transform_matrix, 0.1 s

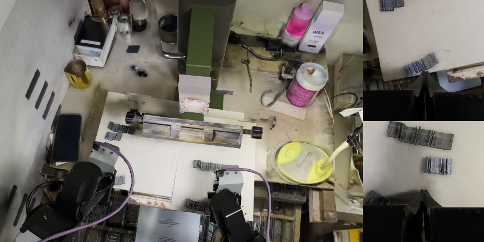R 212 -139 21, 77 16 -62, 18 -98 -3, 0. L 219 150 65, 72 -19 -67, -27 -96 -2, 0. Camera 9 -44 901, 43 2 -90, 9 -100 2
right matrix: 0.619 0.176 0.765 0.212 0.084 -0.984 0.158 -0.139 0.781 -0.033 -0.624 0.021; gripper: 0.000
left matrix: 0.644 -0.267 0.717 0.219 -0.191 -0.963 -0.187 0.150 0.741 -0.017 -0.671 0.065; gripper: 0.000

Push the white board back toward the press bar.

right matrix: 0.652 0.182 0.736 0.205 0.112 -0.983 0.144 -0.144 0.750 -0.012 -0.662 0.011
left matrix: 0.569 -0.407 0.714 0.233 -0.257 -0.914 -0.315 0.113 0.781 -0.005 -0.625 0.076
